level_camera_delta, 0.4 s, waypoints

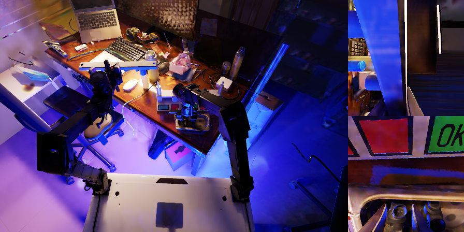R 54 815 526, -1 100 8, 100 2 -5, 35. L -255 553 649, 15 1 99, -1 -100 1, 17. Camera 839, -1 83 56, 100 1 0

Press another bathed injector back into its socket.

R499503498499500500499 L500500500500500500483
